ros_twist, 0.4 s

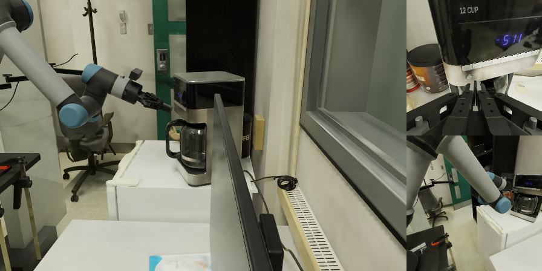R 761 109 244, 91 -1 -42, -1 -100 0, 1. Camera 875 -1031 522, 1 95 -32, 100 -1 1

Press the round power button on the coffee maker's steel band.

twist: {linear: {x: 0.010, y: 0.004, z: 0.001}, angular: {x: 0.00, y: 0.00, z: 0.00}}
gripper: {position: 0.000}
